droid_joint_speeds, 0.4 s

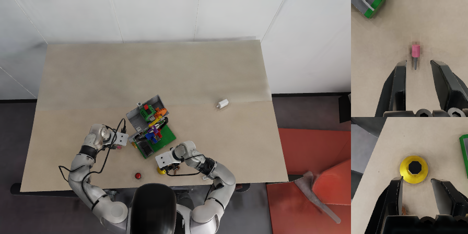R joints -58 -39 50 -11 6 32 75, 224 -1 59, -23 44 -87, 89 46 1, 32. L joints -76 66 -80 29 -15 -2 -73, 308 233 48, -2 -18 -98, -99 14 0, 26. Camera 26 -43 1092, 38 1 -92, 4 -100 1

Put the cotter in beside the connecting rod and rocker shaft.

[-0.01, 0.00, 0.01, 0.00, 0.01, 0.00, -0.01, 0.59, 0.02, -0.01, -0.01, 0.00, 0.00, 0.01, 0.02, 0.67]
